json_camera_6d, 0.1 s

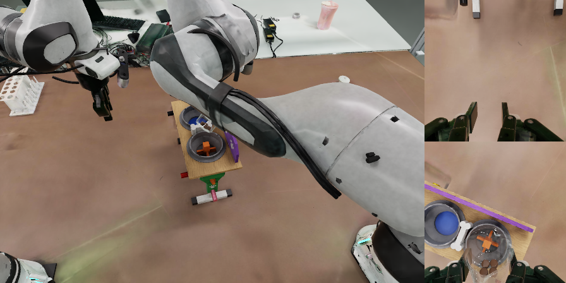R 2 -67 717, 12 54 83, 62 62 -49, 51. L -307 -86 801, -1 61 79, 24 77 -59, 36. Camera 857, 0 -62 -79
{"right": {"position": [0.002, -0.067, 0.717], "rotation": [0.775, -0.578, 0.256, 0.620, 0.615, -0.488], "gripper": 0.051}, "left": {"position": [-0.307, -0.086, 0.801], "rotation": [0.971, -0.179, 0.156, 0.237, 0.769, -0.594], "gripper": 0.036}}

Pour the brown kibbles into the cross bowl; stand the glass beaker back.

{"right": {"position": [-0.027, -0.040, 0.707], "rotation": [0.788, -0.552, 0.272, 0.606, 0.618, -0.501], "gripper": 0.011}, "left": {"position": [-0.307, -0.086, 0.801], "rotation": [0.972, -0.178, 0.156, 0.236, 0.769, -0.594], "gripper": 0.036}}
